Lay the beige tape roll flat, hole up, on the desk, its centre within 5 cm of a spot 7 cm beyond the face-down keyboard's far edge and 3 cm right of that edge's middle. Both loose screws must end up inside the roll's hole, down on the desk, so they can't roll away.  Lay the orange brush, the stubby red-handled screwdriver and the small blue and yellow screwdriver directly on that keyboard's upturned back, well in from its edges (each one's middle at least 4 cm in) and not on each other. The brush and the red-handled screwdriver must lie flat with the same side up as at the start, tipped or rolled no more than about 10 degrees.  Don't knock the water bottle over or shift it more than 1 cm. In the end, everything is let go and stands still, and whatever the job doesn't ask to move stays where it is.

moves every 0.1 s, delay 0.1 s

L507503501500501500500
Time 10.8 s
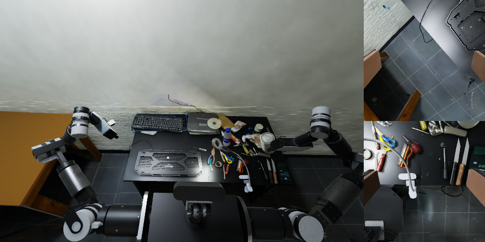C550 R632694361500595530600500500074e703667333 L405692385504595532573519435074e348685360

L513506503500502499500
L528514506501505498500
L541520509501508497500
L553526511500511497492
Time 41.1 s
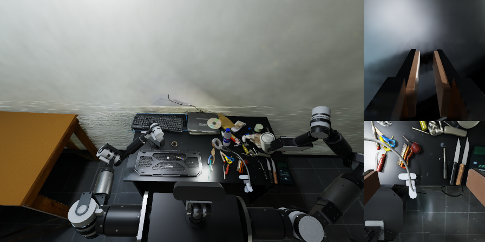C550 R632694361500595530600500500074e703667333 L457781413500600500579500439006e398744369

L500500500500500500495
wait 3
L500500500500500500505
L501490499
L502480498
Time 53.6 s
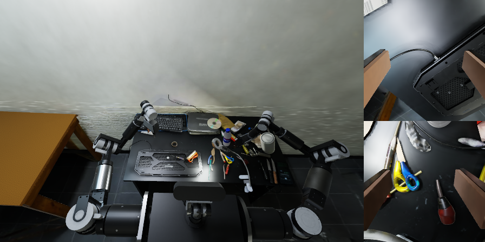C550 R608751398478596518581508558053e695696348 L449744420500600500576500435059e400721377

R531531478505479508500
R525529480503483506500
R516521486502489504500
R510514491501495502500
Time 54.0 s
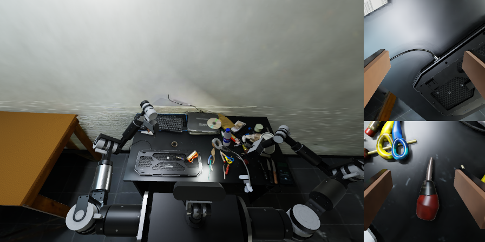C550 R618762390464592516562510578053e711703330 L449744420500600500576500435059e400721377

R504507496
R501502499
hold
hold
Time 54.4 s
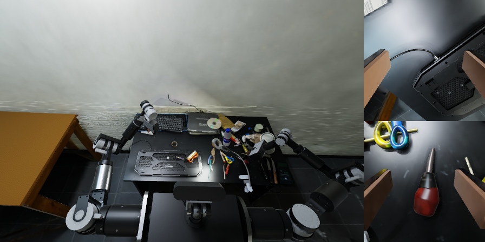C550 R619764389463592516560511580053e714705325 L449744420500600500576500435059e400721377

R503504498500499501500
R505508495500498502500
R508513492500497502500
R510516491500496503500
R508519493499497502500
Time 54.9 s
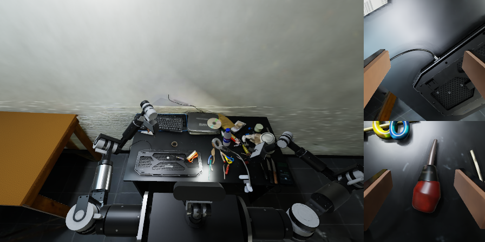C550 R622770386459590514555512583053e716706321 L449744420500600500576500435059e400721377

R506522495
R504520497
R503517498
R502511498
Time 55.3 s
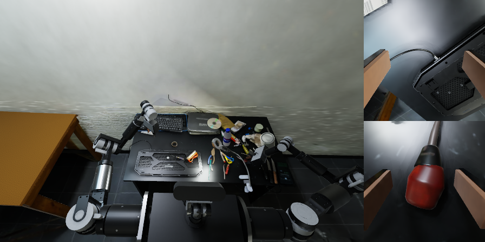C550 R623777385459590513554513583053e717708319 L449744420500600500576500435059e400721377

R501506499
R500503500500500500493e501495499
R500502500500500500493e501494499
R501500500501500500460
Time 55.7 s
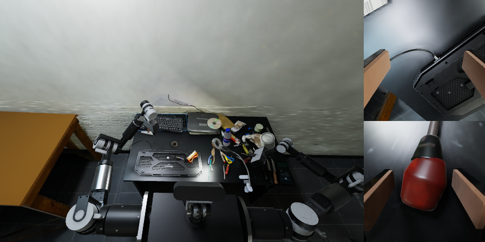C550 R624779385459590513555513583039e717708318 L449744420500600500576500435059e400721377

R500500500500500500460
R500500500500500500471
R500500500500500500471
R501500500500500500471
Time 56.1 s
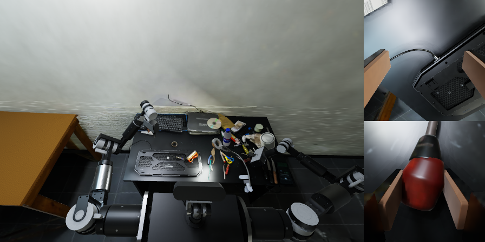C550 R624779385459590513555513583030e717707318 L449744420500600500576500435059e400721377

R501496499
R502491498
R505483497
R507477496
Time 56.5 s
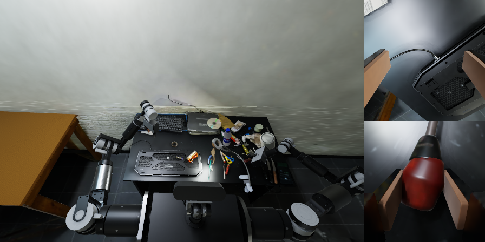C550 R625774383459590513554513583030e718705317 L449744420500600500576500435059e400721377

R506481497
R503488499
R501494500
hold
